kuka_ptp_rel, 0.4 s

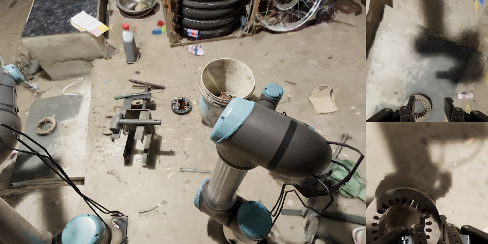R joints 54 -83 128 -135 -90 -86, 427 -422 52, 0 0 -100, -77 64 0, 26. L joints 119 -64 80 -106 -90 4, 507 723 181, -1 0 -100, -43 90 0, 51. Camera -120 -47 1004, 56 -2 -83, -7 -100 -2

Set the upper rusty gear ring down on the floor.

R: PTP_REL {A1 -3.69, A2 -15.09, A3 5.03, A4 10.06, A5 0.02, A6 -3.69}
R: GRIP(0.1)
L: GRIP(50.6)
